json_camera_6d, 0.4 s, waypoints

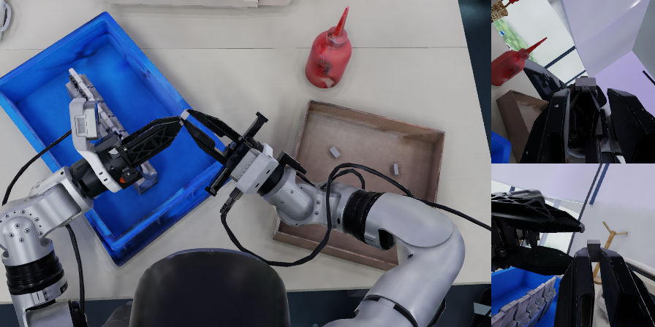R -66 -54 733, -77 -58 -26, 62 -78 -9, 8. L -87 -46 729, 84 -54 1, 17 24 -96, 29. Camera 861, 6 -34 -94
{"right": {"position": [-0.066, -0.054, 0.733], "rotation": [0.154, 0.233, -0.960, 0.620, -0.780, -0.089], "gripper": 0.008}, "left": {"position": [-0.087, -0.046, 0.729], "rotation": [-0.514, -0.808, -0.289, 0.167, 0.237, -0.957], "gripper": 0.029}}

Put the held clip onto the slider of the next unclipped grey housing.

{"right": {"position": [-0.066, -0.054, 0.733], "rotation": [0.155, 0.231, -0.960, 0.619, -0.781, -0.088], "gripper": 0.000}, "left": {"position": [-0.084, -0.050, 0.730], "rotation": [-0.514, -0.807, -0.291, 0.170, 0.236, -0.957], "gripper": 0.031}}
